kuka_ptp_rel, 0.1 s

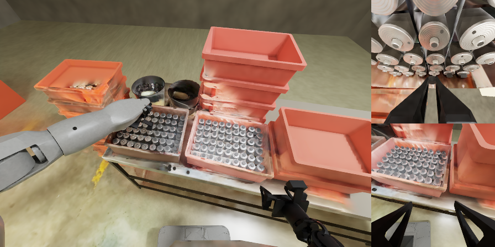R joints 57 -29 -5 146 -34 -29 -26, 282 -276 166, 80 -3 -60, -3 -100 1, 89. L joints 62 49 -85 -86 -49 32 90, 625 364 117, 12 56 -82, -98 20 -1, 15. Torso joints -275. Base. Camera 159 60 743, 60 0 -80, 0 -100 0

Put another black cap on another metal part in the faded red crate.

L: PTP_REL {A1 0.66, A2 0.18, A3 -1.67, A4 0.23, A5 1.27, A6 -0.02, A7 -1.04}
L: GRIP(8.9)
